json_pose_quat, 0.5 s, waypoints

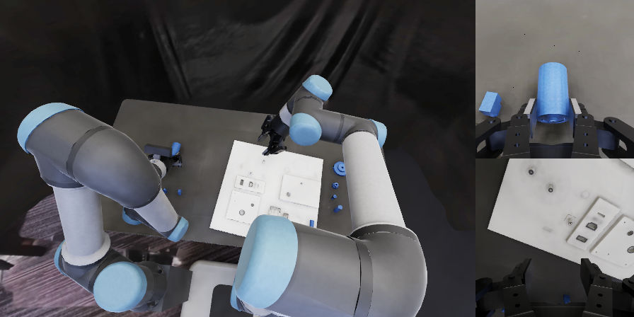R 478 -107 180, -15 39 -91, -94 -34 0, 47. L 476 251 34, 71 -7 -70, -9 -100 0, 31. Camera 40 -42 951, 44 3 -90, 10 -100 2
{"right": {"position": [0.478, -0.107, 0.180], "rotation": [0.122, -0.800, 0.560, 0.176], "gripper": 0.047}, "left": {"position": [0.476, 0.251, 0.034], "rotation": [0.019, 0.921, -0.042, 0.387], "gripper": 0.031}}

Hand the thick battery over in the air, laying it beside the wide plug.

{"left": {"position": [0.474, 0.253, 0.030], "rotation": [0.019, 0.923, -0.043, 0.382], "gripper": 0.000}}
